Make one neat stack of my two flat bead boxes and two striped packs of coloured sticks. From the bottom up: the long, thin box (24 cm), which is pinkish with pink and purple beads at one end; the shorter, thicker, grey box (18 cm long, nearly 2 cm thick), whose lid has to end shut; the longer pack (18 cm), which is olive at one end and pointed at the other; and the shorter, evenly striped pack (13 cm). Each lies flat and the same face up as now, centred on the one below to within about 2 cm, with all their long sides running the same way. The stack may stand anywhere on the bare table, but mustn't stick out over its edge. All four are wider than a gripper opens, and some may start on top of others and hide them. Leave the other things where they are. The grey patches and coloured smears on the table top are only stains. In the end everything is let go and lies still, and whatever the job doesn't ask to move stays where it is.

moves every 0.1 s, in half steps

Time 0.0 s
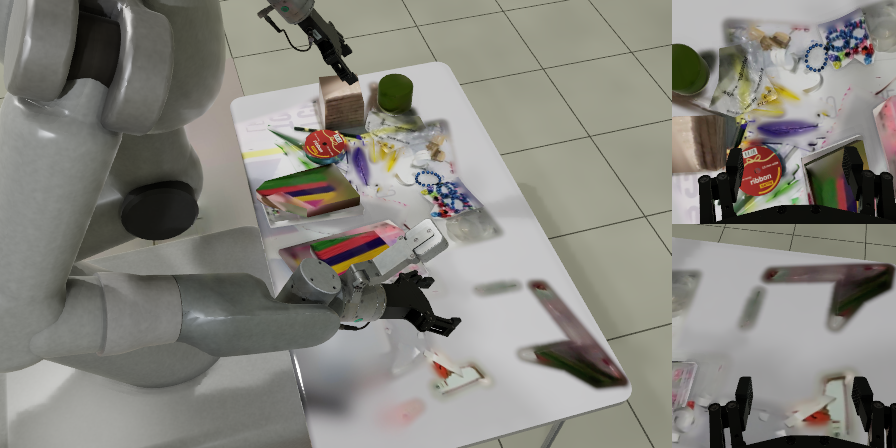C552 R542735398574558535543499410070e425663349 L509713505555583506513499401070e395663511

R498504504496494502500 L500506494502506500494
R494506508494486502500 L501512488504512498494
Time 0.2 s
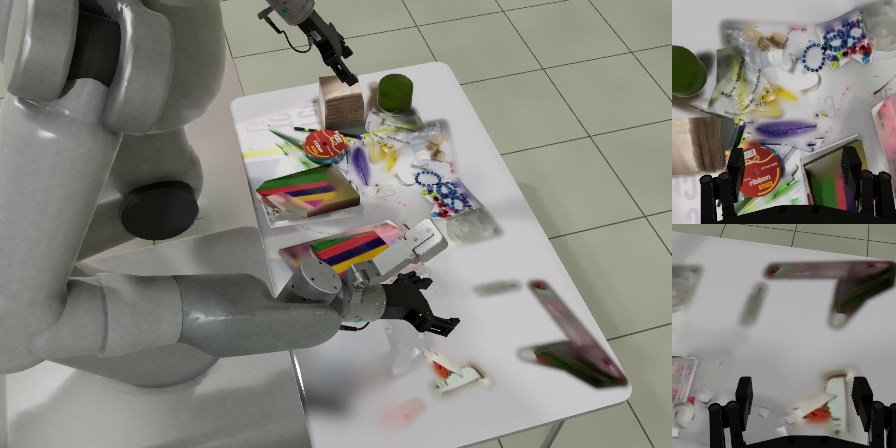C552 R541735399572559536546498411070e426663348 L509713504556583505510499401067e395662513

R491510516490476502500 L499522482508520498485
R487516517486470503500 L497530476512526499488
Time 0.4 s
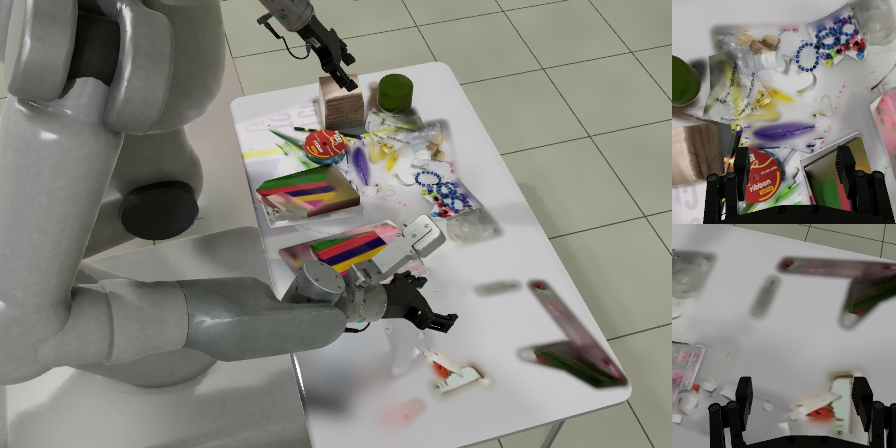C552 R540737401568561540554495416070e428663345 L509716502558582503502503400058e395660517

R487516519484468505500 L497534472514528499481e517468561
R487516519484466505500 L497536472514530499486e522470557
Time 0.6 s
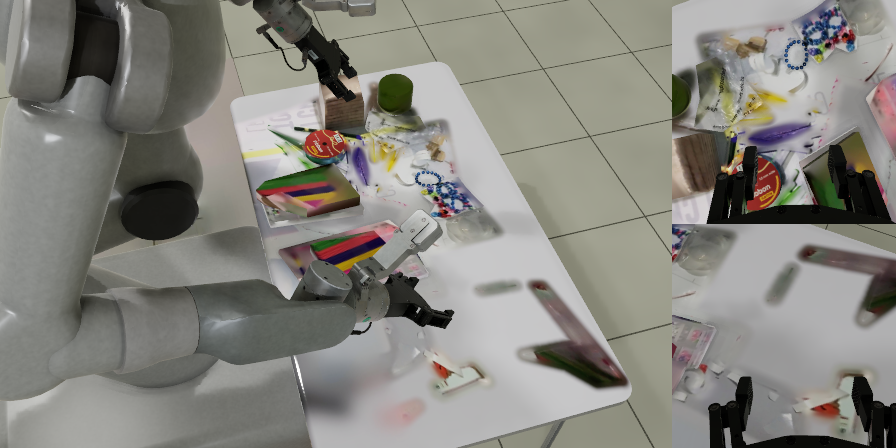C552 R538738402563564543561493421070e431663343 L509718499558581502495506400050e396657521

R489516520486466505500 L497534474514532499480
R489516518484466505500 L497534472514530499486
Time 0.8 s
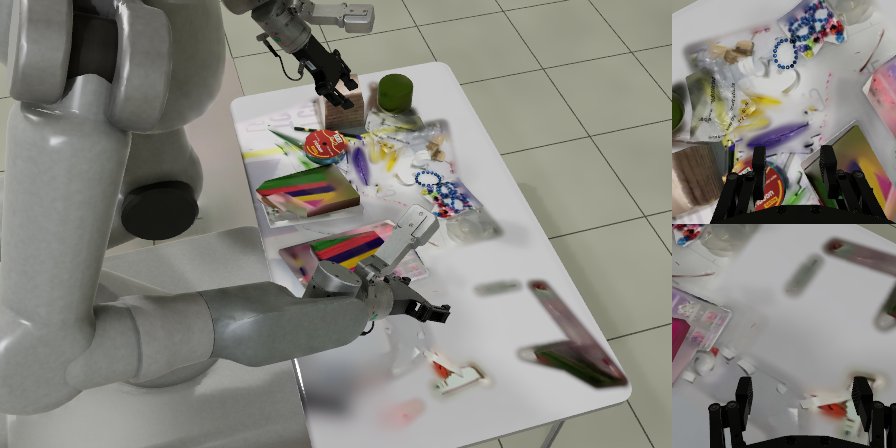C552 R536740405554569548573490432070e436662339 L509723496559581499481512403034e398655526

R489514520484466503500 L499534472514530499480
R489514520486466503500 L499534470512530499486
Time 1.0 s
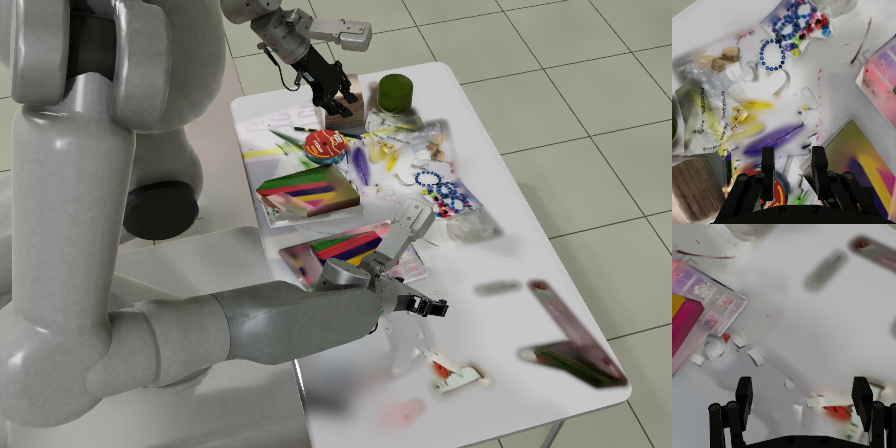C552 R535742407547572551581488443070e441662336 L509726492560580496470517406023e401654529

R489516520486466505500 L501534474512530499482
R491516518484468503500 L499534472512530499489
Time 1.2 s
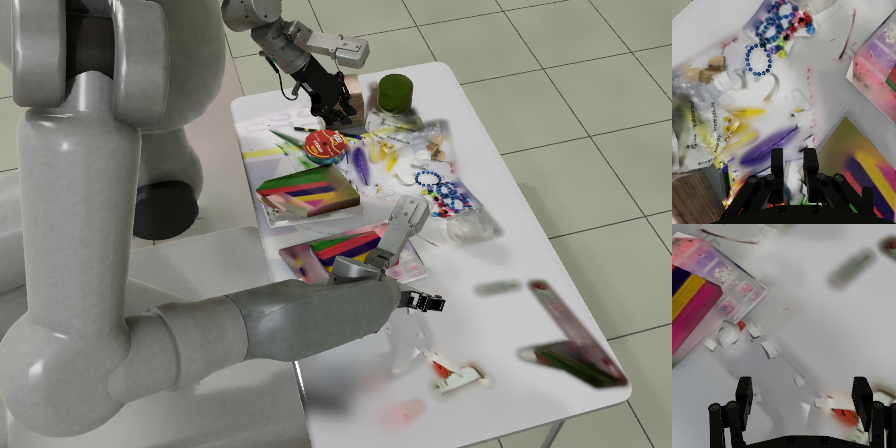C552 R533744409539576552588487454070e446662335 L509730489560580493460521411011e403653530

R491516518484468503500 L499532472514530497486
R487516519484466505500 L499532472514530497492
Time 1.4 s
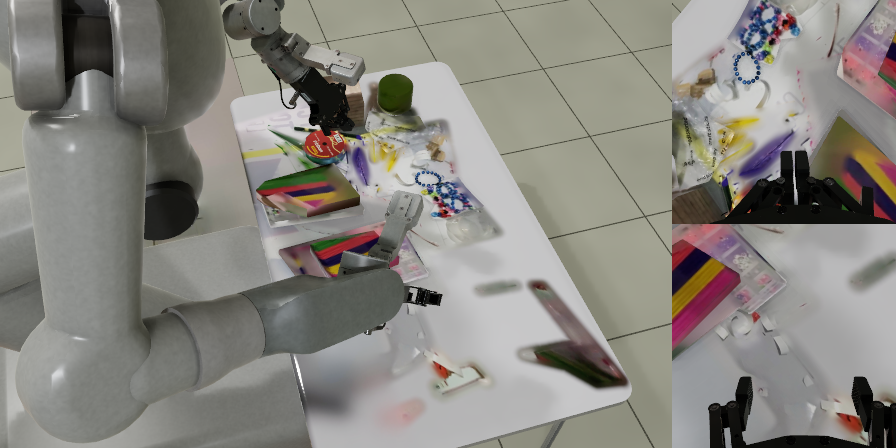C552 R531745411533579552592486462070e450662334 L509732487560580491453525415002e405653531

R491514520484466503500 L499534472512530499500
R493514520486466503500 L501534472512528499500
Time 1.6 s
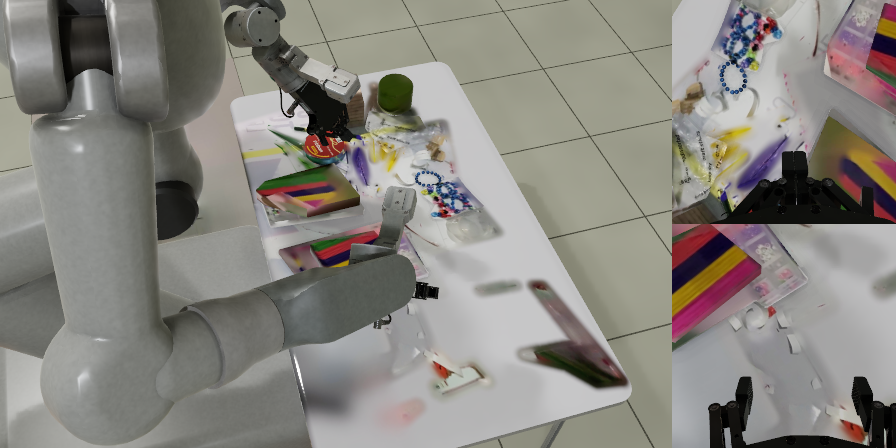C552 R529748413523583551597487478070e457661334 L508736483559580487443530424000e409653532

R491516518486468505500 L501534472512528497500
R493514518484468503500 L501532466512530497500
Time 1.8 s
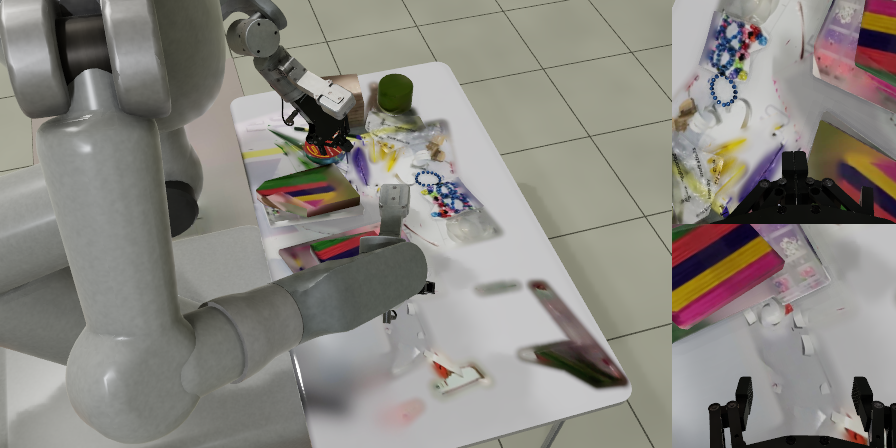C552 R528749415517585549598488487070e461661335 L509739481559579485437533430000e411654532

R493514520484466503500 L501534468512530499500
R491514520486466503500 L503532468512530497500
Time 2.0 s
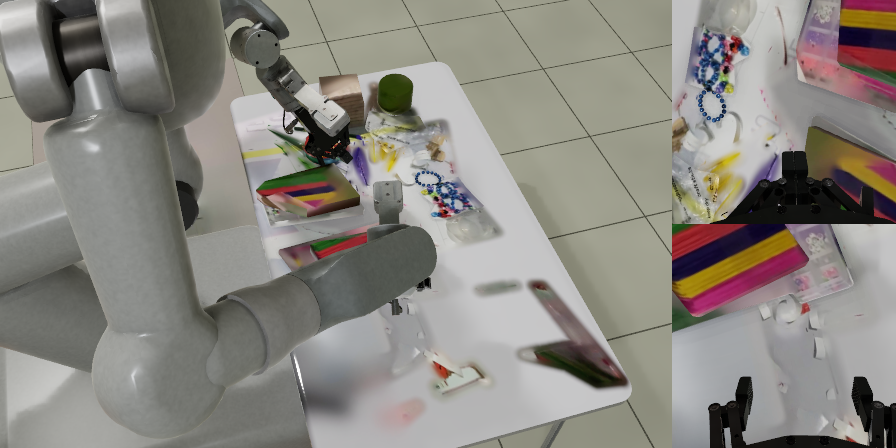C552 R526752417508589544599490504070e468661337 L508743477558580482429538441000e415654532

R493512522486466503500 L501532470512530497500
R491514524486466505500 L499532468512530499500
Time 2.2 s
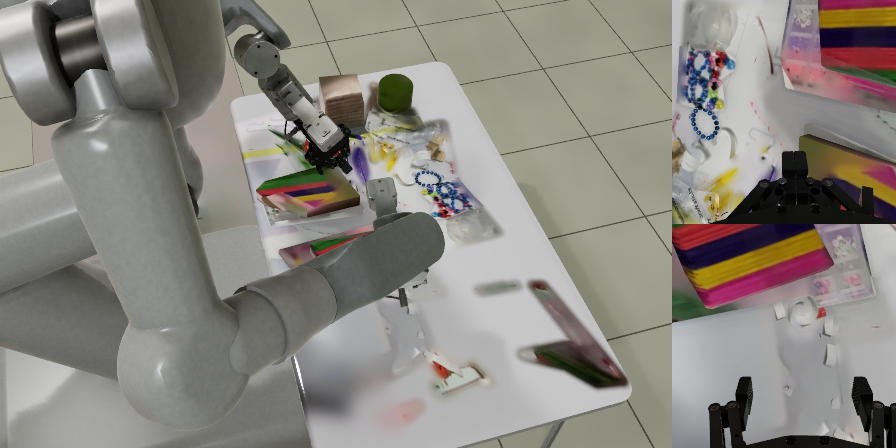C552 R524753419500592540598492517070e473661340 L508747473556580479423541451000e418655531

R493514524486468503500 L501532468512530499500
R493514524486468503500 L503532468512530497500
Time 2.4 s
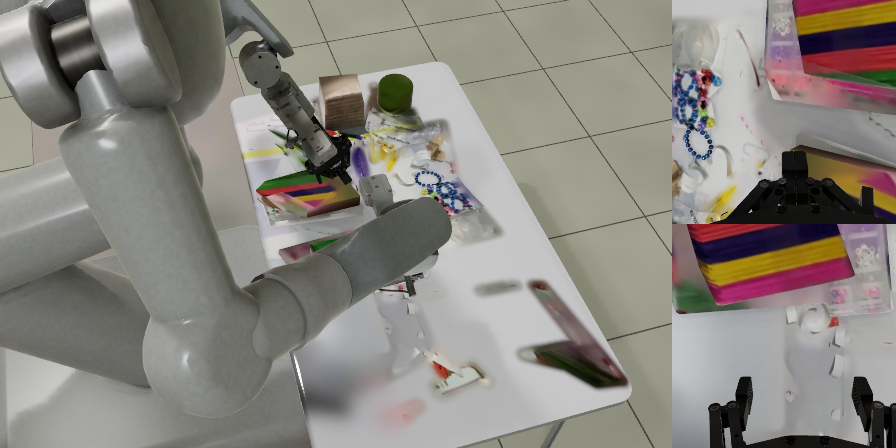C552 R523755420496593536597494525070e476662343 L508749471555581477420543459000e420656530

R489514524488468503500 L504538464510520496500
R493510522490474504500 L502542460506512498500
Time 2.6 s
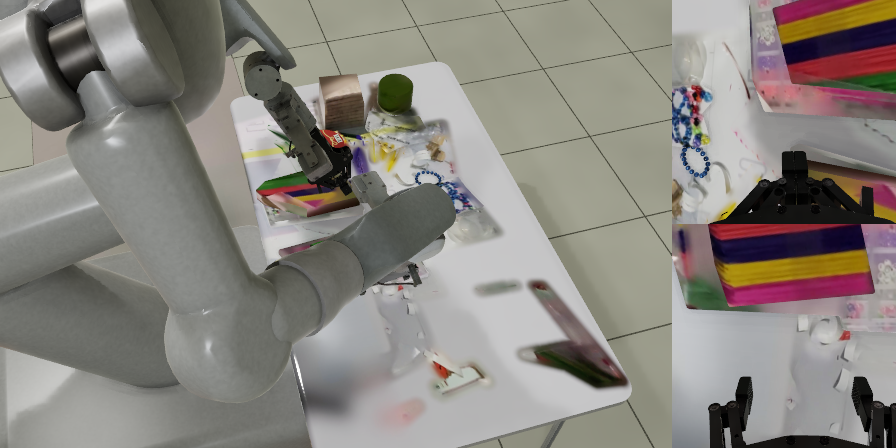C552 R522756422490595531593497537070e480662347 L508753468554581476417546468000e423657529

R493510516492480504500 L500534462502508500500
R493512520496490500500 L501526474
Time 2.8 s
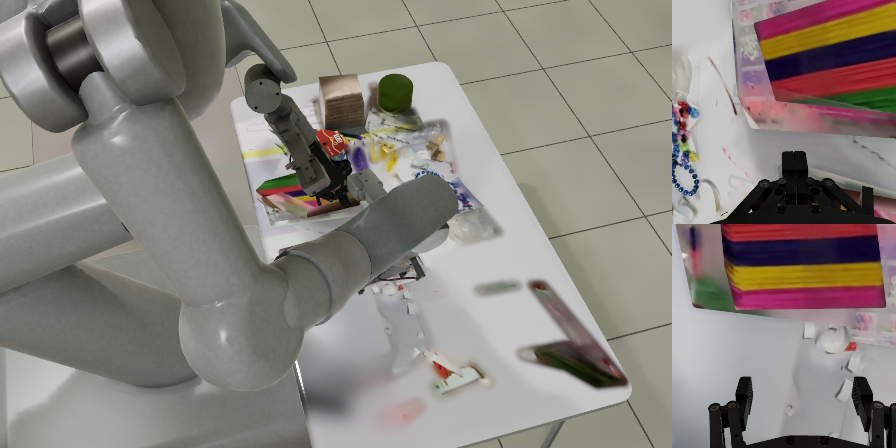C552 R521757424487595527590500544070e483662350 L508757464553581475416546471000e425660526

R489514522 L503520480
R487516519 L501516482
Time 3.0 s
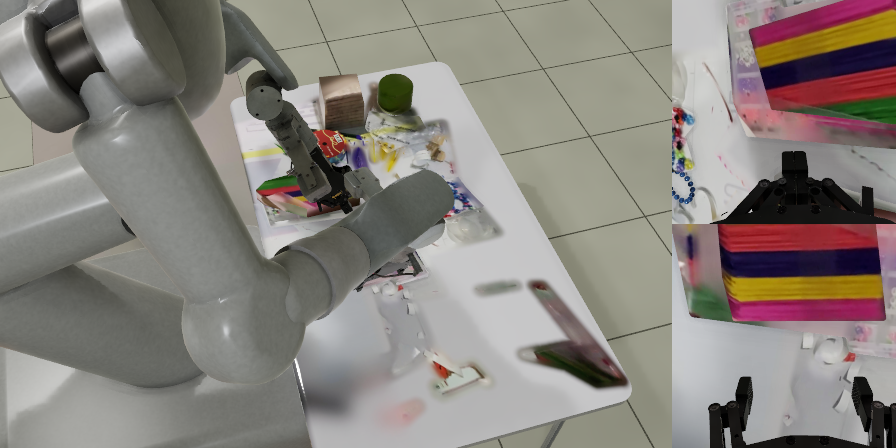C552 R520759426487596526589500545070e483662352 L509759462553581475416546471000e426661524

R487514513 L499514484
R488512509 L497512488
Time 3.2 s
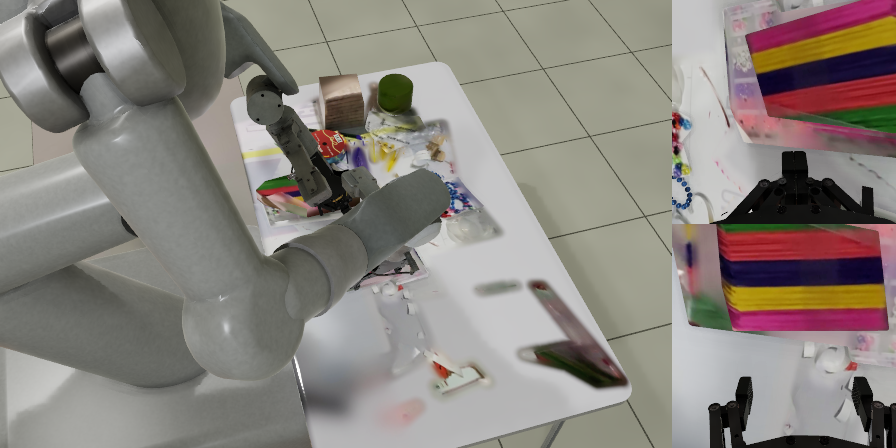C552 R519760428487596526589500545070e483663353 L509760461553581475416546471000e426662522

R490510510 L496510490
R492510508 L498510490
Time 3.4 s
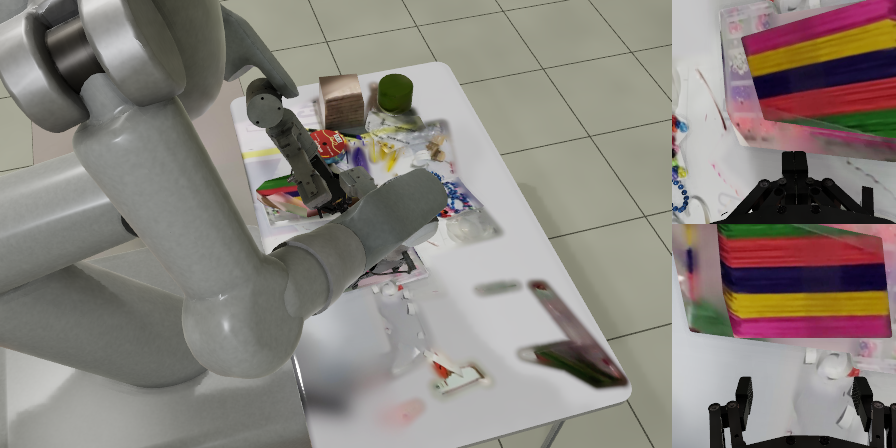C552 R518761429487596526589500545070e483663354 L509761460553581475416546471000e427662521

R494508508 L498508490
R494508506 L496508490
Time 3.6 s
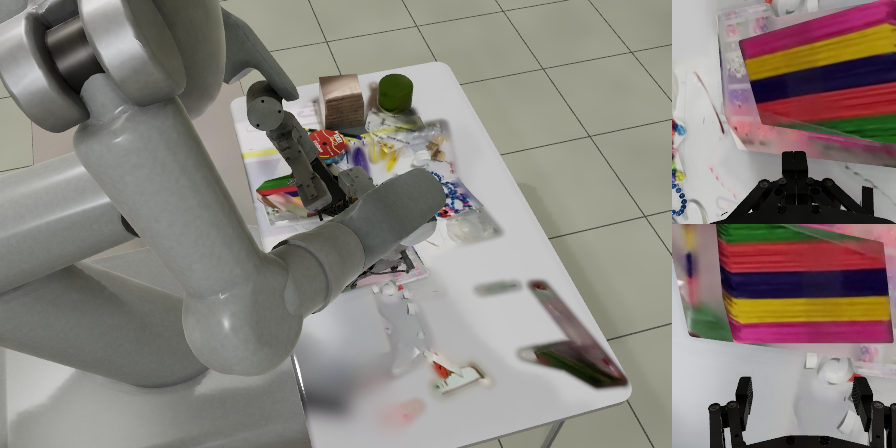C552 R518762430487596526589500545070e483664355 L509762459553581475416546471000e427663521

R492508508 L496508492
R494506504 L496506494
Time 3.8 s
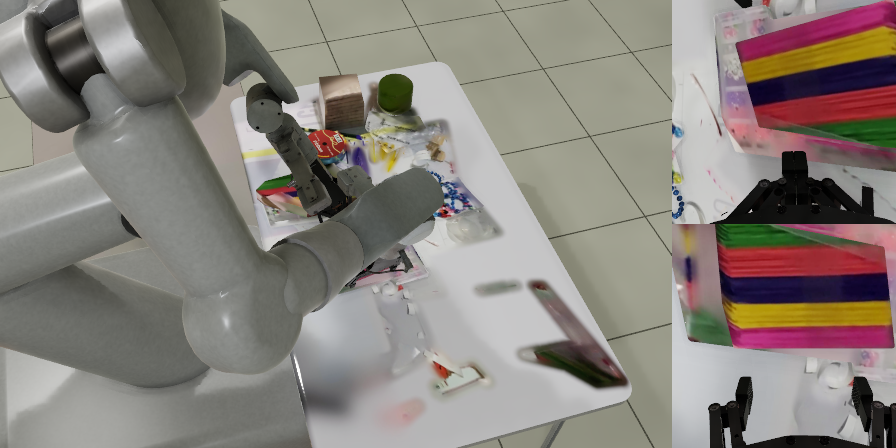C552 R517762430487596526589500545070e482664356 L509763459553581475416546471000e427663520

R496504502 L498504496
L498502496
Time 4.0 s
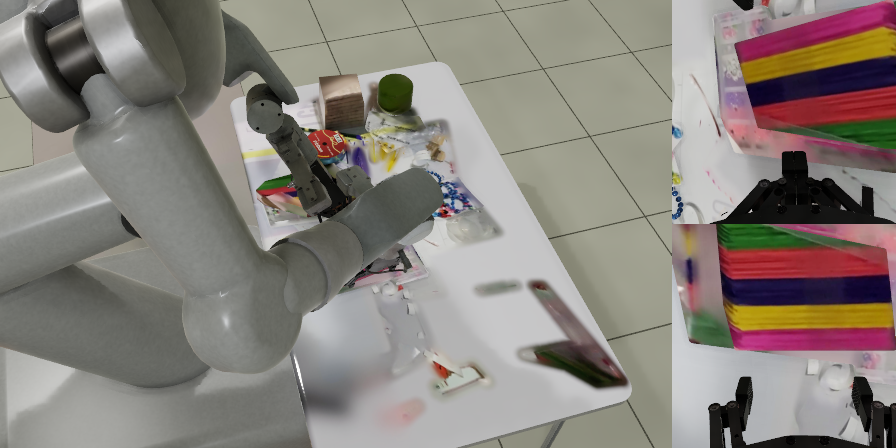C552 R517762430487596526589500545070e482664356 L509763459553581475416546471000e427663520

L498502498
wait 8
R502518502 L500516504
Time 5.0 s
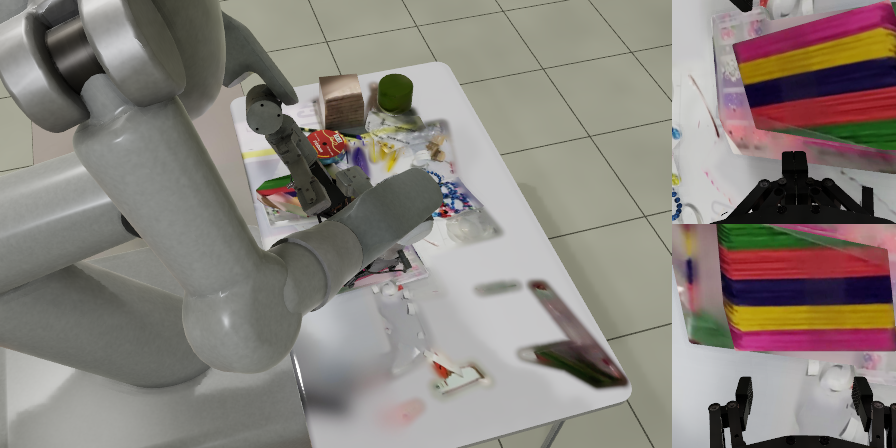C552 R517763430487596526589500545070e482664357 L509764458553581475416546471000e427663519

R504536504 L500534510
R502540504 L500542510
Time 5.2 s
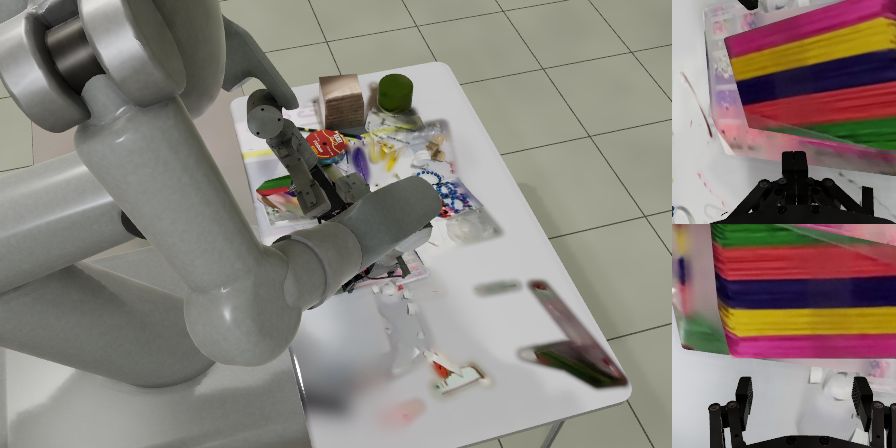C552 R517766430487596526589500545070e482665358 L509766459553581475416546471000e428664518

R504538504 L500540504
R500522510 L502522490
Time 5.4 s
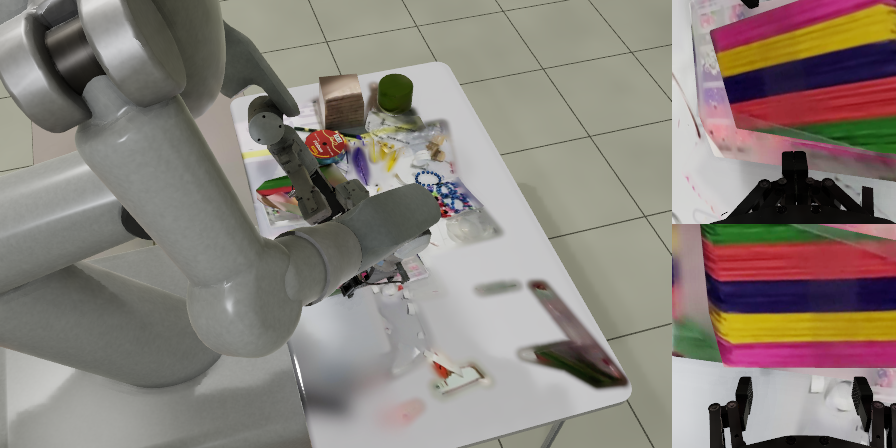C552 R517771431487596526589500545070e482665361 L509770460553581475416546471000e429665516

R495504520 L505508482
R495496524 L509500480
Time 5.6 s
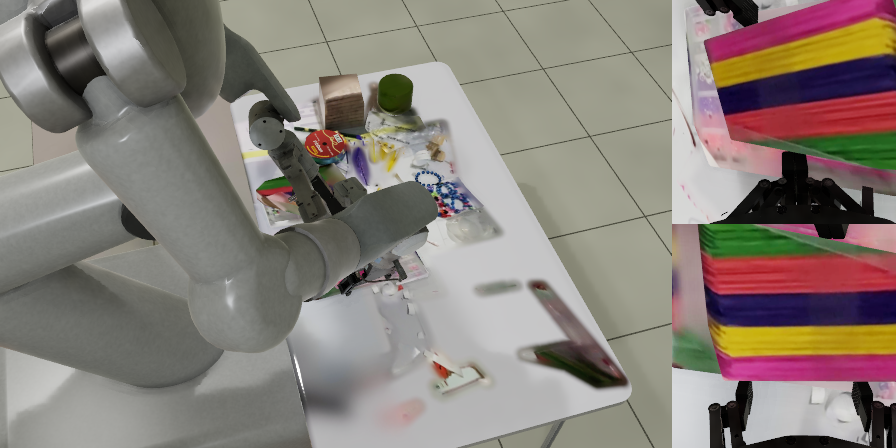C552 R516772433487596526589500545070e482666363 L509772457553581475416546471000e429666514

R497494520 L509498484
R497494516 L509496486
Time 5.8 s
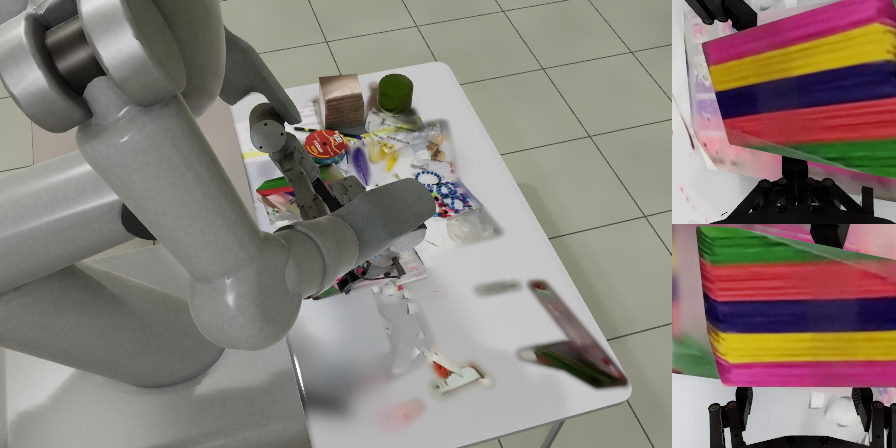C552 R515772433487596525590500544070e482666364 L509772457553582476416546471000e430666513

R495494520 L509492480
R495484520 L507484482
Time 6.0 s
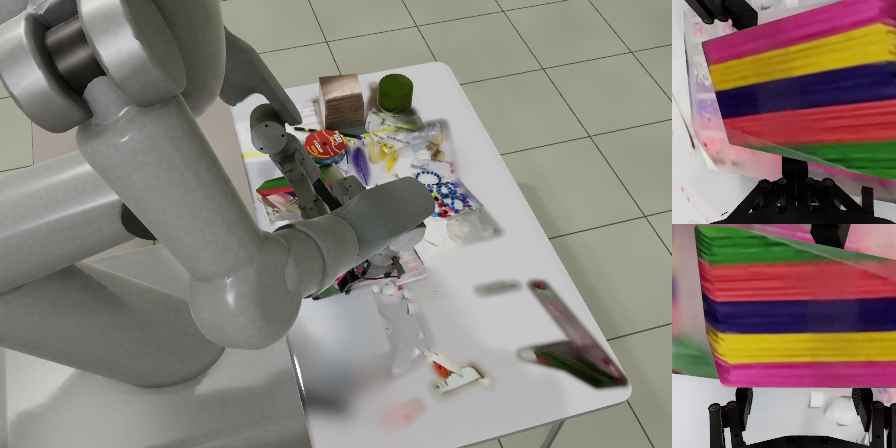C552 R515772433488596524590500544070e482666364 L509772457553582477416546471000e430666513

R495476520 L507474482
R497458520 L507456482
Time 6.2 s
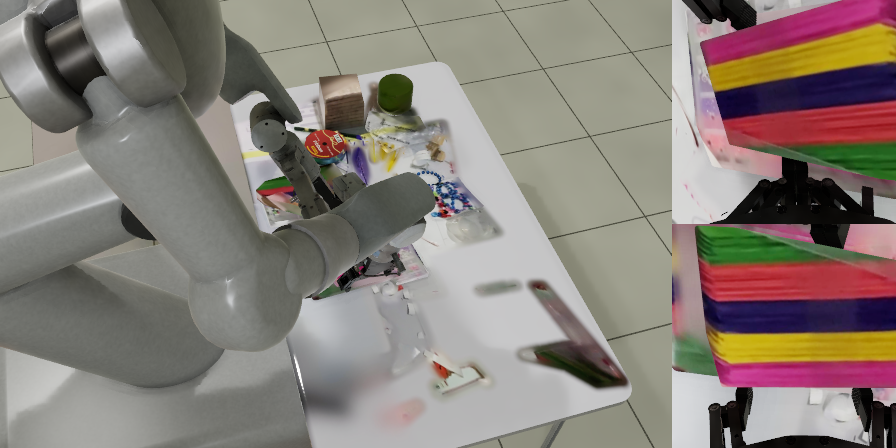C552 R515769433487596524590501544070e482665363 L509770457552582478416546471000e430666514

R495446518 L507444480
R497444518 L509440482
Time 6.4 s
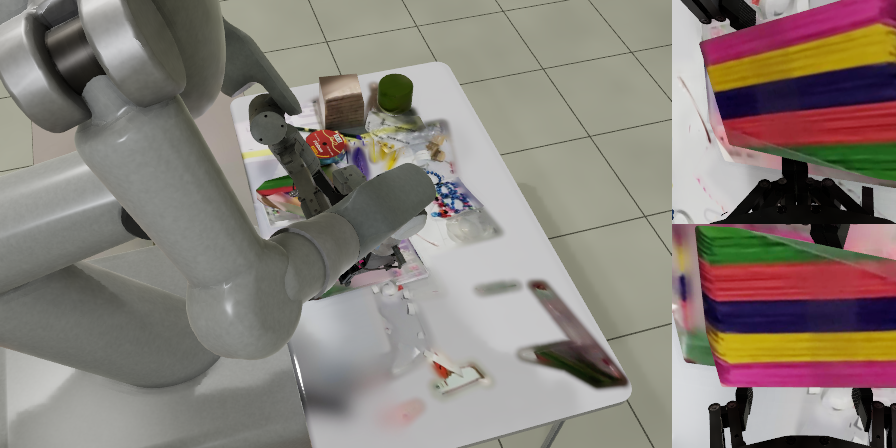C552 R515765433487596524590501544070e482665360 L509766457552582478416546471000e429665517

R497446520 L507442482
R497466520 L507460482
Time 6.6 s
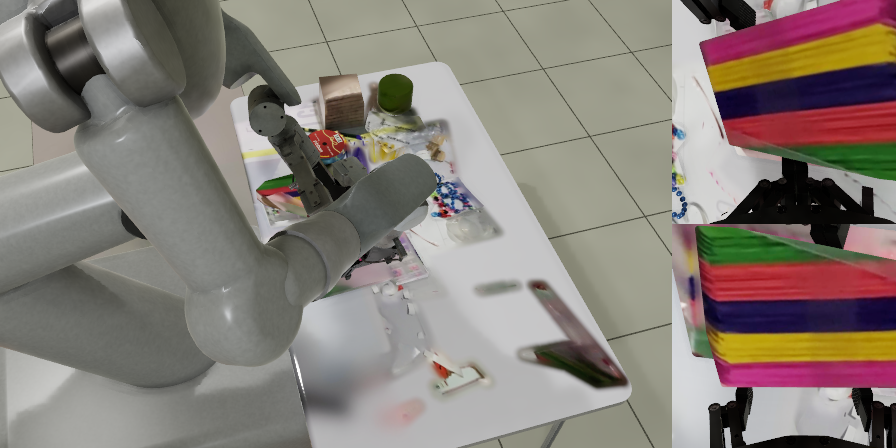C552 R516761434487596524590501544070e482664358 L510762458553582478416546471000e428664519

R495484518 L507480480
R495490516 L507488480
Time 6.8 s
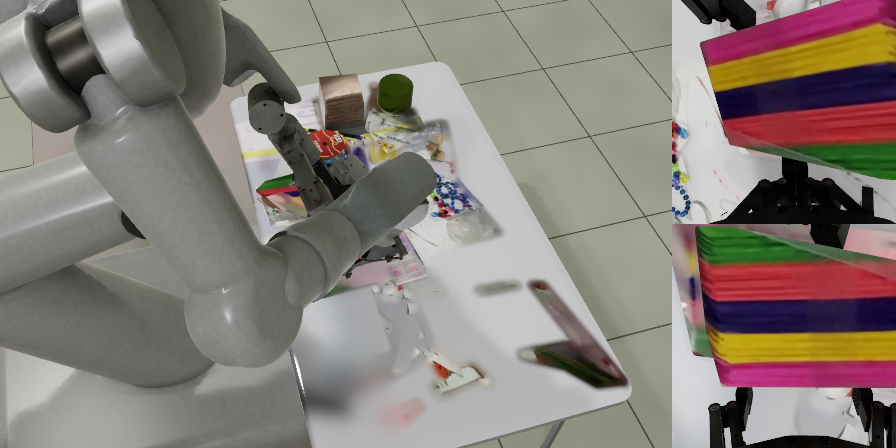C552 R516760434488596524590500544070e482664358 L510761458553582478416546471000e428663520

R495490516 L507488480
R495492516 L507488480
R495492516 L505488480
R495492516 L505488480
R495492516 L505488480
R487492527 L498488490
R480492539 L492488502494504498500
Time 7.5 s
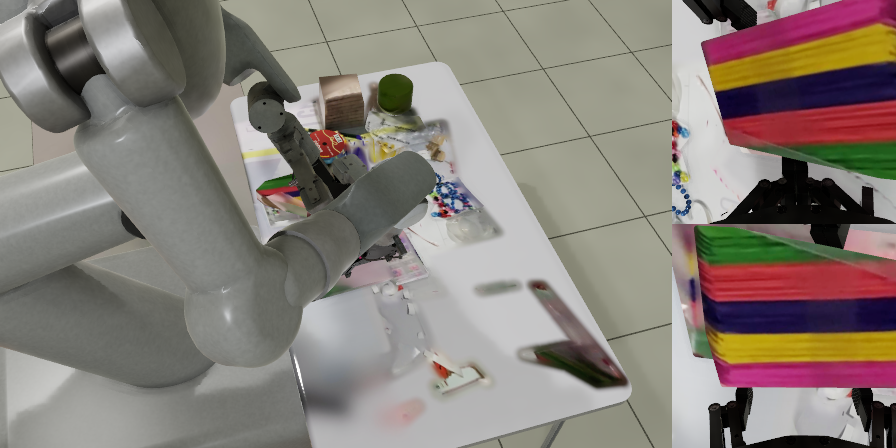C552 R515760435488596524590500544070e482665359 L509761459553582477416546472000e427663521

R465490561504502502500 L479490523496506498500
R455490574504506502500 L470492539496508500500
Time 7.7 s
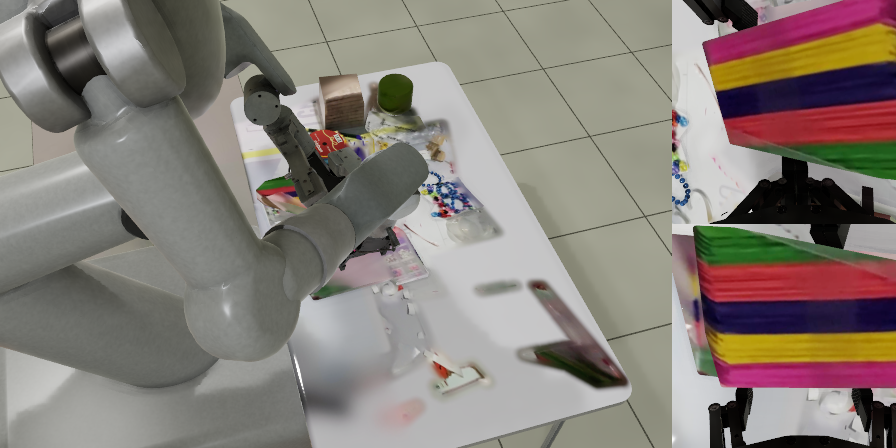C552 R512760439488596524591501542070e481666361 L507761463553582476416546473000e426661524

R465490559506502500500 L479492521496506500500
R465490559506502500500 L479492521496506500500
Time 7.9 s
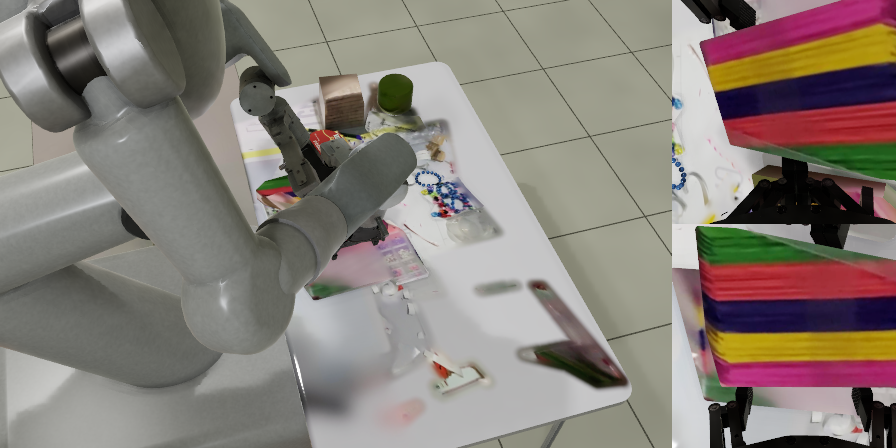C552 R510760443489596524591500540070e480667364 L504761467552582476415546474000e424659527

R459490566504504500500 L473490529494508498500
R457488572506502502500 L470494535496506500500
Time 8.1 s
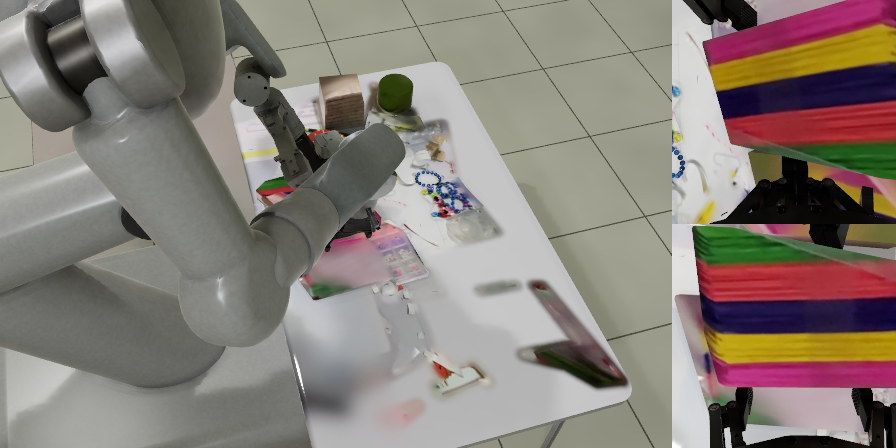C552 R506760448490596525592500539070e478667367 L501761473552582475415546476000e422656530

R455488570506502502500 L469494533496508500500
R453490572504506502500 L468492537496510498500
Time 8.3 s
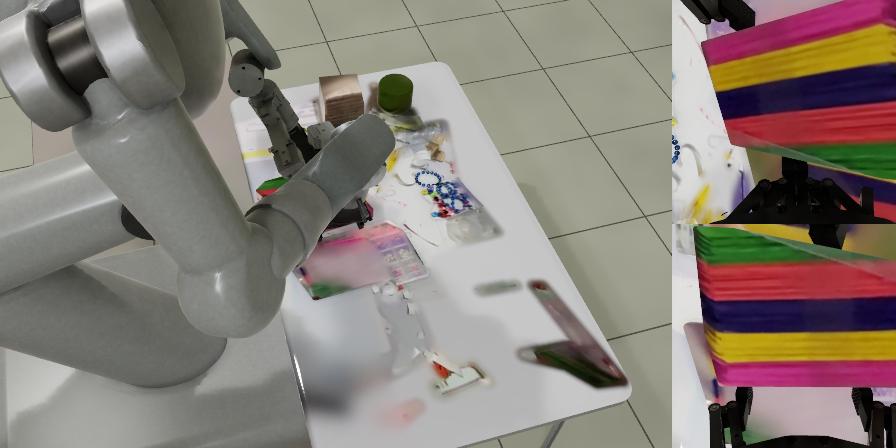C552 R503760453490596525593500537070e477668370 L498761478551582473414546478000e420653533

R457490568504504502500 L471494533496508500500
R459492568504502502500 L471498531496506500500
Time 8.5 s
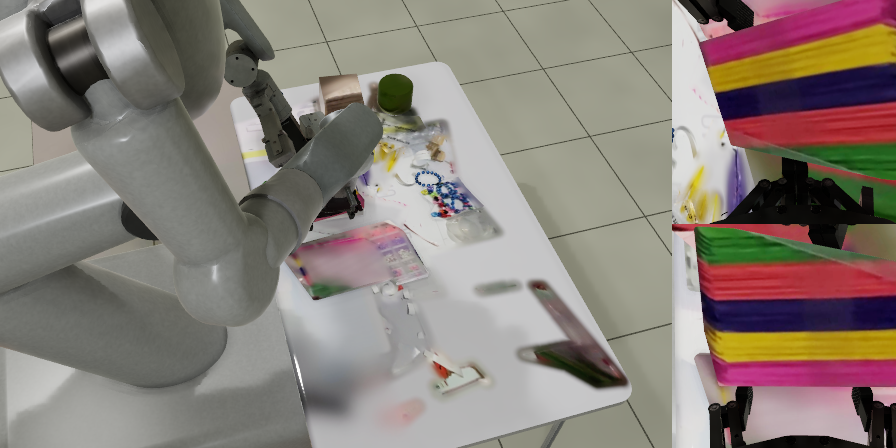C552 R499760459490596525594501535070e475669374 L495761483550582472414546480000e418651536

R459496566504504500500 L471498529496506500500
R468494555506502500500 L477500517496506500500
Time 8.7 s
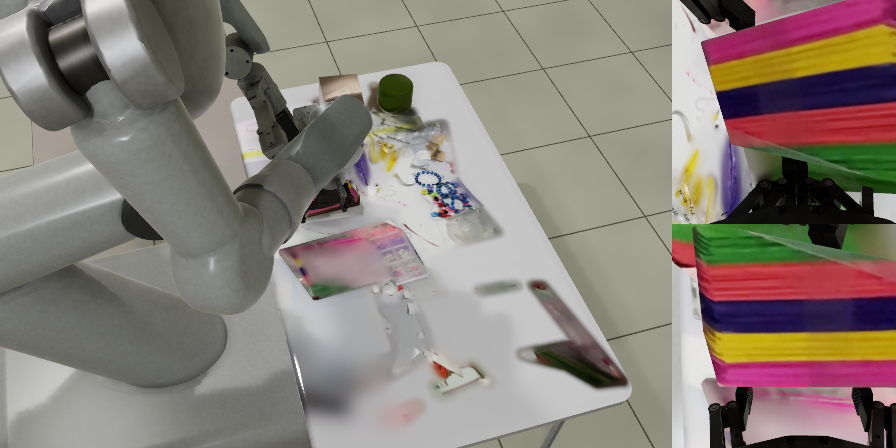C552 R496760463491596525594500533070e474669378 L492762488550582472413546481000e416649537

R476494541e503498520 L486500503496506500500
R478494539504500502500e507496520 L488500501496504498500
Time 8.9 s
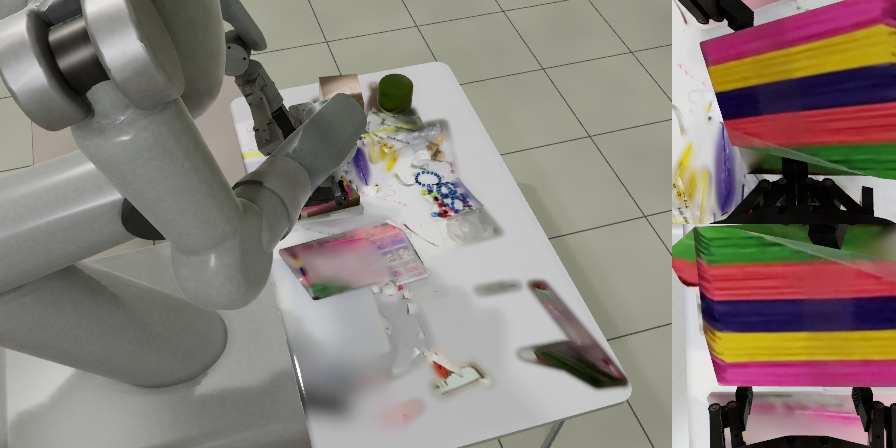C552 R494761465491596526595500533070e473669379 L491762489549582471413546482000e416648538

R487496531 L494500494
R491498524 L499504486
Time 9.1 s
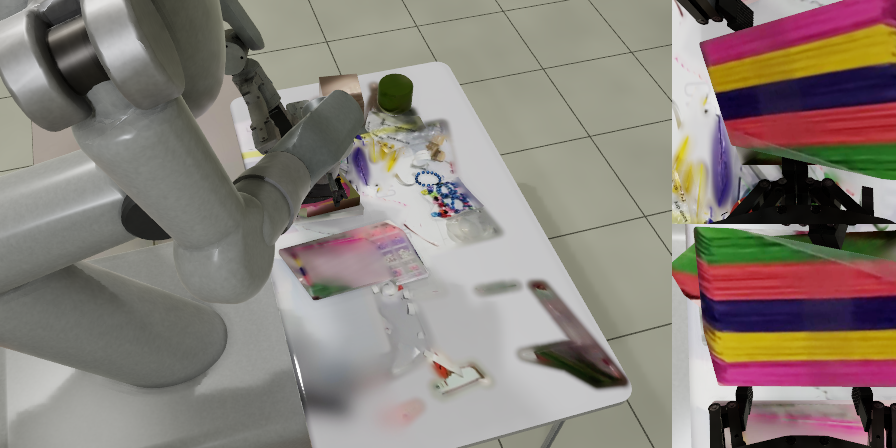C552 R493762467491596525595501532070e474669381 L490763491550582471413546482000e415647538

R498498510 L503500488
R500498502 L500496494
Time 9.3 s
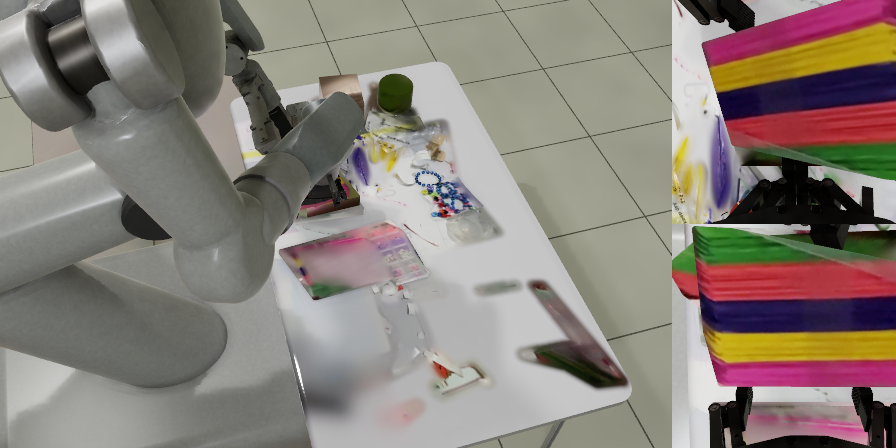C552 R493762466491596526594500533070e474669381 L490763491550582470413547482000e415648538

R500496496 L498494500
R502496494 L498492506
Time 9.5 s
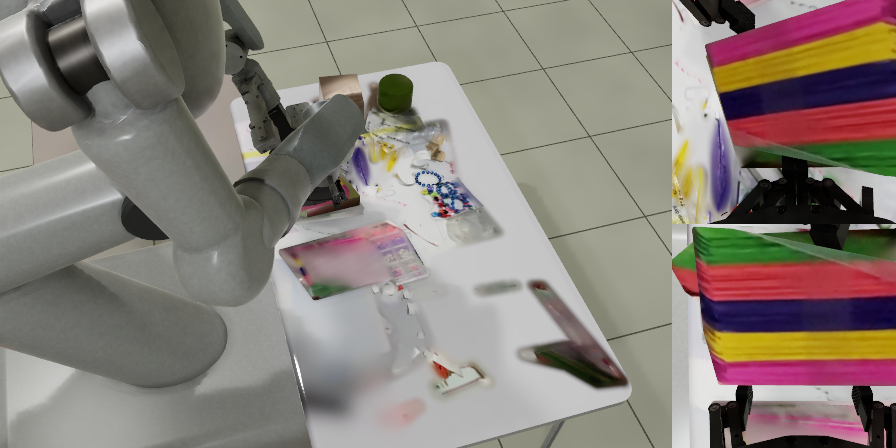C552 R493762466490596527594500533070e474669380 L490763491550581469413546482000e415647538

R502496496e513496487 L498494508
R502488492e517496481 L499488512
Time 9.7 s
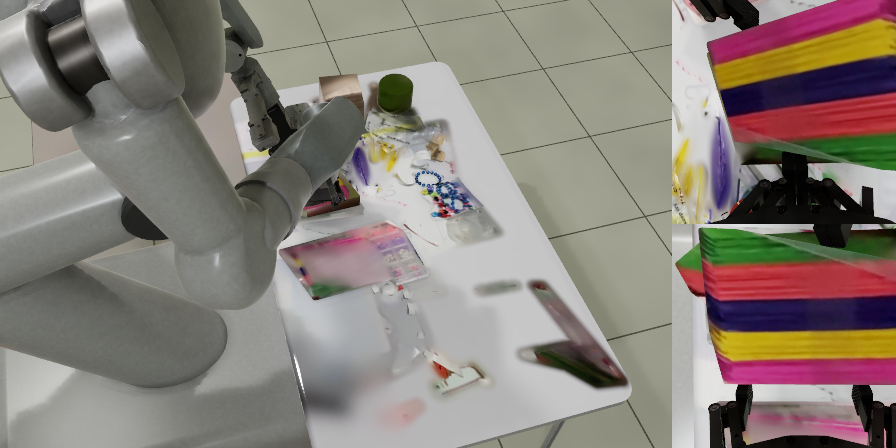C552 R492762466490596527594501533070e475669378 L489762491550581469413547482000e415646539

R511478488 L499478514
R508484492 L499484512
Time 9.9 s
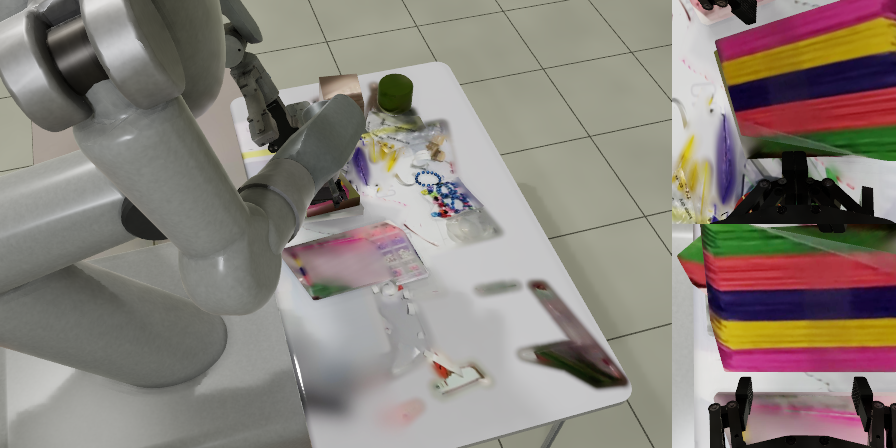C552 R493760465490596527594500533070e476669377 L489760492550581468413547482000e414645540

R504494498 L500494508
hold
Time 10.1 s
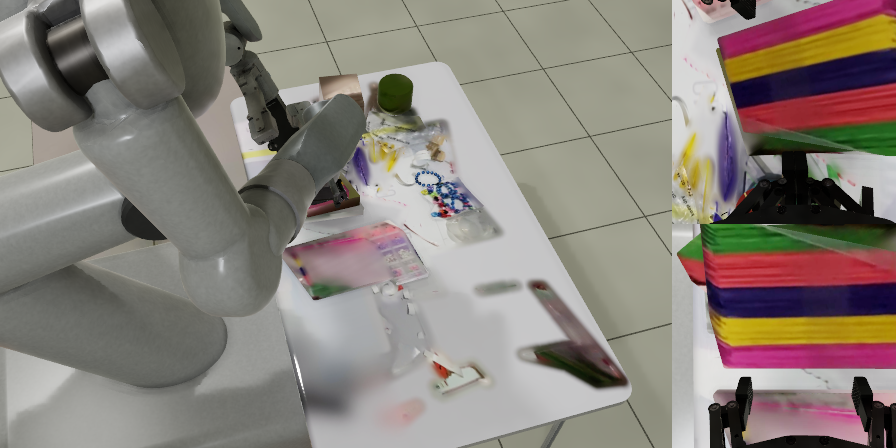C552 R493760464490596527594500533070e476669376 L489760492550581469413547482000e414645540

hold
hold
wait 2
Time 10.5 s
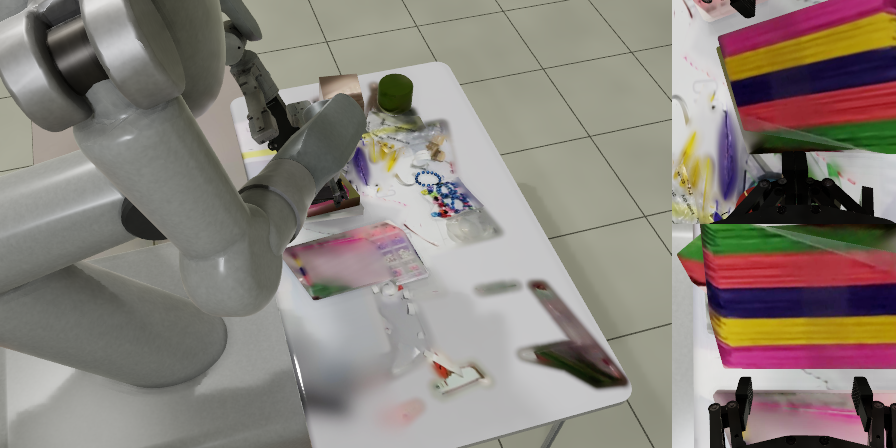C552 R493759464490596527594500533070e476669376 L489760493550581469413547482000e414645540

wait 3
R504510498500502500500 L497500512502490502500
R508520498 L493500524504480502500
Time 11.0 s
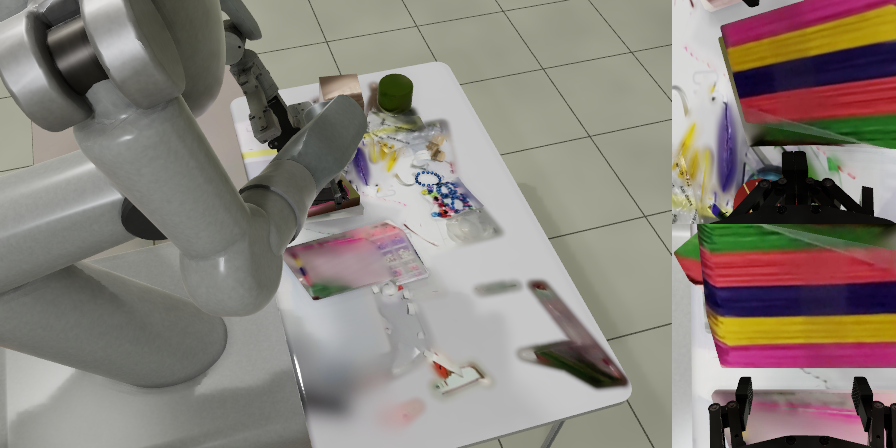C552 R494761464490596527594500533070e476669377 L489760495551582472414546478000e413645540

R514534497500508500500 L491512524504472500500
R516542499500514500500 L489524520506466500500
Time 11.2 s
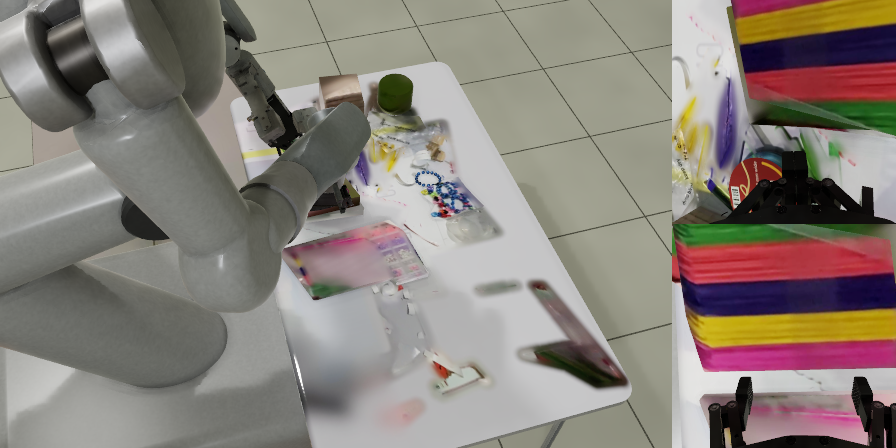C552 R496764464492596528596500530070e475669378 L489761498554582480417547469000e412645539

R508546500498516500500 L492544504504480500500
R500548506498516500500 L494560492
